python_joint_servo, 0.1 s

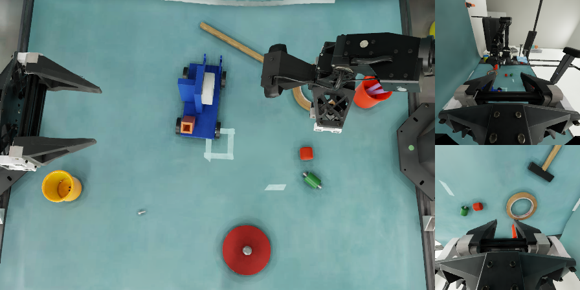R joints -15 -2 35 -3 65 -7, 83 -207 89, 1 -14 -99, 99 -13 3, 43. L joints -1 -55 68 -2 -9 -2, -8 177 291, -3 -100 -7, -100 2 5, 66. Camera -151 8 782, 21 -1 -98, 1 -100 1
right.servo_j([-0.269, -0.035, 0.605, -0.056, 1.134, -0.118])
right.gripper.move(0.043)
left.servo_j([-0.025, -0.956, 1.184, -0.027, -0.161, -0.030])
left.gripper.move(0.066)

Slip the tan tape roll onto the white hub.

right.servo_j([-0.295, 0.024, 0.554, -0.054, 1.199, -0.127])
right.gripper.move(0.041)
